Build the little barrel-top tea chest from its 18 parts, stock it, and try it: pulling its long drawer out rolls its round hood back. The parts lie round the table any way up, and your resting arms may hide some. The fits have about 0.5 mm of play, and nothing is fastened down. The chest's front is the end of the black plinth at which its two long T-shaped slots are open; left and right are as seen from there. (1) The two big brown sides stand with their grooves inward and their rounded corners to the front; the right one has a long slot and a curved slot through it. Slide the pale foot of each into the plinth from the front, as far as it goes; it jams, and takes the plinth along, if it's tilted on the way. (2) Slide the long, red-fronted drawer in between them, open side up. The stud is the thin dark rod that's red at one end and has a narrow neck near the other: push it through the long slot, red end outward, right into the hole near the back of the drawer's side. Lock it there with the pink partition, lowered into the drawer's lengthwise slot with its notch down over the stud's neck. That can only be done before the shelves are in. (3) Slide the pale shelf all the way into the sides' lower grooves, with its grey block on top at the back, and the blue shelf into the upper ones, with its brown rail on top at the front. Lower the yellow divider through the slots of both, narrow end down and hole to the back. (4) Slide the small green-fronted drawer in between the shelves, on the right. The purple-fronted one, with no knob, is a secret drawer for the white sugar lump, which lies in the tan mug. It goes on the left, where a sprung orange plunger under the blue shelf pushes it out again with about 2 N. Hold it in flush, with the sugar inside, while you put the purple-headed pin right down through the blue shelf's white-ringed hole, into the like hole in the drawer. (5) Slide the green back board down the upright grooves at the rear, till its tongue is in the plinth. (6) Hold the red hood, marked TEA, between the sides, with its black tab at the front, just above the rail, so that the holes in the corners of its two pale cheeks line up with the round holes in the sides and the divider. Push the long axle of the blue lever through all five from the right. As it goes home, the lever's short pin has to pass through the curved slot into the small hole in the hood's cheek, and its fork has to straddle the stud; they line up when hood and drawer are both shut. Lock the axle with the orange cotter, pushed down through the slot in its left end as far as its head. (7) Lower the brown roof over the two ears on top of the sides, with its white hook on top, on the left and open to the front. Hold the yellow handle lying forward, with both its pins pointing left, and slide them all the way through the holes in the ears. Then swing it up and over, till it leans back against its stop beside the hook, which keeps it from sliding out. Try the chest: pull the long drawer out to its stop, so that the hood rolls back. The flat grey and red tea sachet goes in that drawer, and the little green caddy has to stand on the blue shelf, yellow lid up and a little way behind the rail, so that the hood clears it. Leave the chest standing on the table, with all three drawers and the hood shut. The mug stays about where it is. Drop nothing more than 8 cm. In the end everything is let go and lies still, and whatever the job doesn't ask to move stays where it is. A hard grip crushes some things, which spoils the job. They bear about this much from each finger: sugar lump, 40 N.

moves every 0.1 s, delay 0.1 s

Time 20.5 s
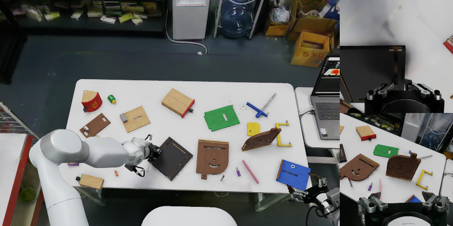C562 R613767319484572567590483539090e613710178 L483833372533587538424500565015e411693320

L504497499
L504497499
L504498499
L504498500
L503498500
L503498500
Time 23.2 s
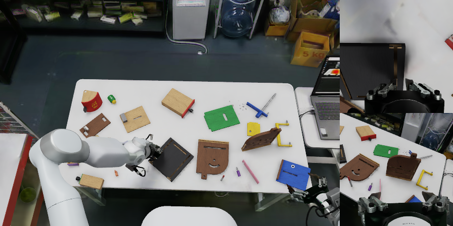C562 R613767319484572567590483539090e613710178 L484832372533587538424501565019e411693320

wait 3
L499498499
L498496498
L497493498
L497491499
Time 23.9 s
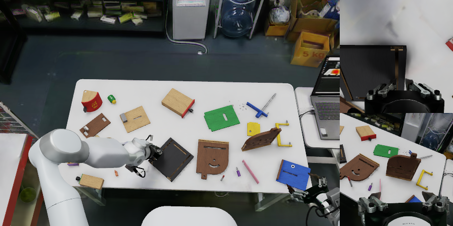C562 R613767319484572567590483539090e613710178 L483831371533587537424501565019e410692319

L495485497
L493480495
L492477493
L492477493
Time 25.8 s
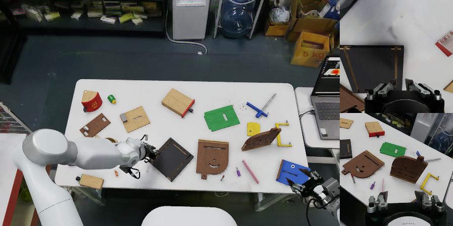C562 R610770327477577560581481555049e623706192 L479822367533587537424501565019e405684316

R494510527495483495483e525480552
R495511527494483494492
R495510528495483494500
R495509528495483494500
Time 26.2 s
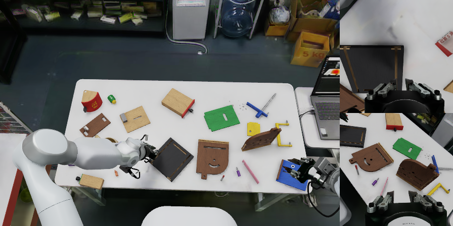C562 R607774338469583546562481576032e632700213 L479822367533587537424500565019e405684316

R496510528495483494500
R495509529495483495500
R495510528495483495500
R496510529495483494500
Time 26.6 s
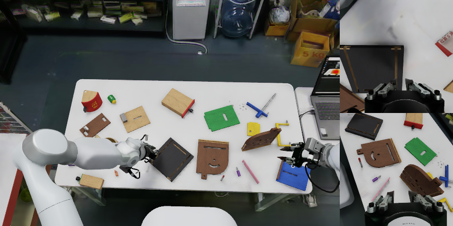C562 R604778349465588531538483591032e635698237 L479822367533587537424501565019e405684316

R495510528494483494500
R495511527494483494500
R496512528495483494500
R496512527495483494500
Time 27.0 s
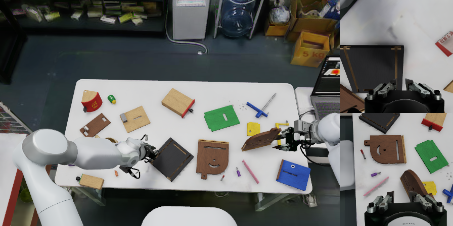C562 R601781359466593517515487598032e633696257 L479822367533587537424501565019e405684316

R497511525495485495500
R498509521496488495500e478491544
R500508517496491496500e480490536
R502503510498495497500
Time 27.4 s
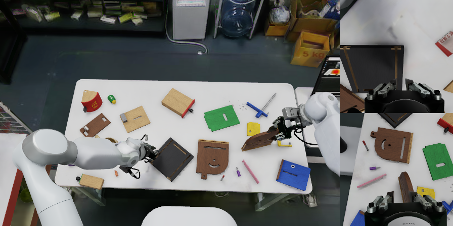C562 R599785369471596503491494599032e625694278 L479822367533587537424501565019e405684316

R502502508499496498500
R501503508498495498500
R498504509498495498500
R499505506498496498500e487493516
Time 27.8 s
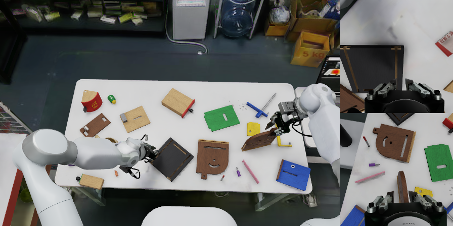C562 R598786373473596500485496599032e621693285 L479822367533587537424501565019e405684316

R501504505498496498500e488491515
R502502507499496498500
R501501507499496498500
R500502504499497499500
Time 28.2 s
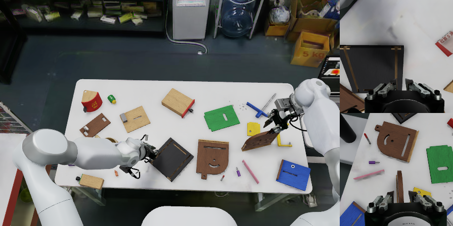C562 R598787376475597496478498598032e616691291 L479822367533587537424501565019e405684316

R500503501
R502502499e498495502
Re498494501
R502499500
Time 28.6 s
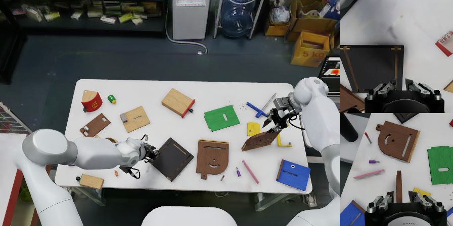C562 R598788376475597494476500597032e614691293 L479822367533587537424501565019e405684316

hold
hold
hold
hold
hold
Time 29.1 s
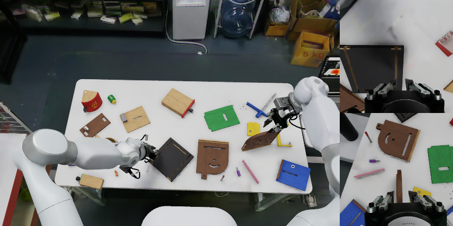C562 R598787376475597495476499597032e614690293 L479822367533587537424501565019e405684316

hold
hold
R496514499
R493525497
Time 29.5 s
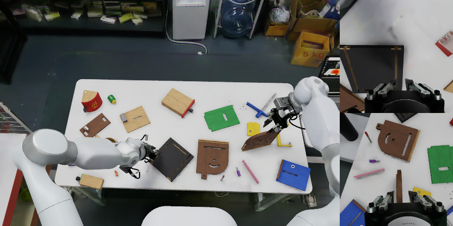C562 R597788377475597496477498597032e614691294 L479822367533587537424501565019e405684316

R495523494
R497518495
R497517497e496499504
R497518496e495498505
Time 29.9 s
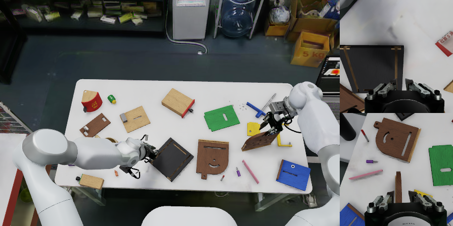C562 R595796376475597495477498597032e614693294 L479822367533587537424501565019e405684316

R499514496
R499509498
R499509497
R498509498
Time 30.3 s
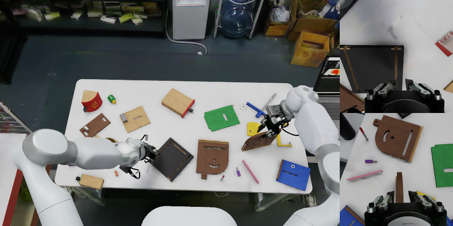C562 R594801375475597495476499597032e612693296 L479822367533587537424501565019e405684316

R499508498
R500508498
R500508498
R500508498
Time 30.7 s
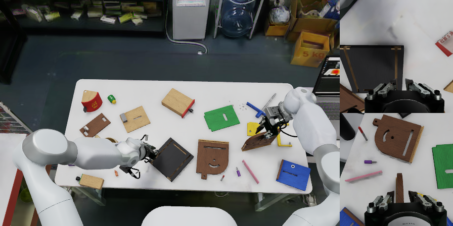C562 R593803375475597495476499597032e612693296 L479822367533587537424501565019e405684316

R501505498e497497503
R502503498e498496502
R502500499500500499468
R501500500500500500468
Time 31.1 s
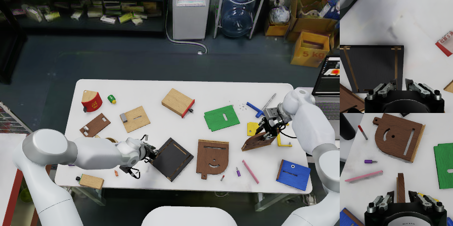C562 R593804374475597495476499597026e611693297 L479822367533587537424501565019e405684316

R501500500500500500480
R502501500500500500488
R501501500500500500488
R501500500500500500488
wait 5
R500488500
R500475500
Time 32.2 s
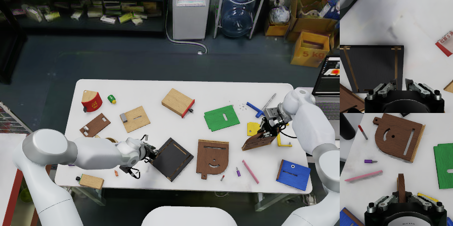C562 R593804374475597494476500597012e611692296 L479822367533587537424501565019e405684316

R499467502
R498466503
R483476498500499500490 L503489493502503497511
R470486494501498500490e499482498 L505479487505505494511
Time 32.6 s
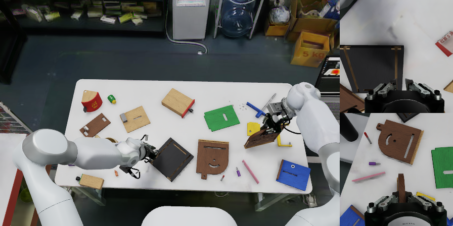C562 R592792374476597494477500597012e613687294 L481820367535586538426501567022e403683315

R462492490500495501490e497482499 L504475483506505493508
R477495492499497500490 L502485488503503496500
R476494493500497500490 L503484488503503496500
R470493491 L505477487505504494500
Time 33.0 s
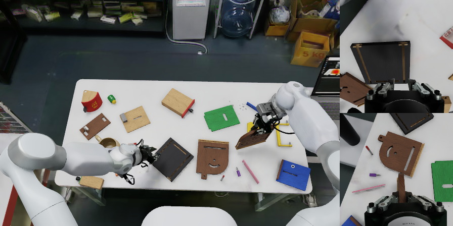C562 R581790371476597493472500596012e612682294 L482812362544579541430502572030e397680310

R464491490500496500490 L505475482505505493500
R476494494500496500490 L503484488503503496500
R475493495501497500490 L502484489503502496500
R470492492501497500490e493487502 L505478487506504494500
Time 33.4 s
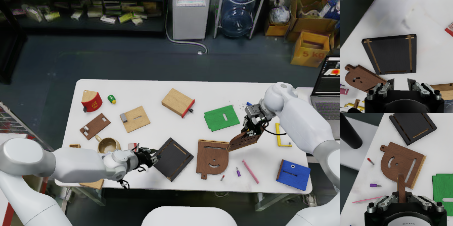C562 R570788368477597492469500595012e611679295 L484804357553573543435503576030e391678305

R462491490500496501490e491485504 L505476483506505493500
R477494493 L503485488503503496500
R478495493500497500490 L502484489503503496500
R471493492500497500490 L505477487505504494500
